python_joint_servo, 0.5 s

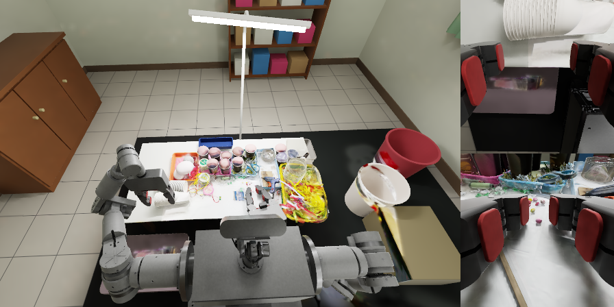R joints 98 -80 -140 -110 -37 55 49, 493 -100 27, 92 20 -33, 21 -98 1, 41. L joints -149 -62 125 -113 -73 132 -66, 390 424 133, 3 -2 -100, -1 -100 2, 106. Camera -127 54 1184, 62 -2 -79, -4 -100 -1
right.servo_j([1.707, -1.404, -2.438, -1.923, -0.639, 0.952, 0.861])
right.gripper.move(0.041)
left.servo_j([-2.608, -1.080, 2.190, -1.968, -1.269, 2.311, -1.154])
left.gripper.move(0.106)

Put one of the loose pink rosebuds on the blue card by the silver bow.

right.servo_j([1.685, -1.410, -2.421, -1.904, -0.654, 0.917, 0.862])
right.gripper.move(0.046)
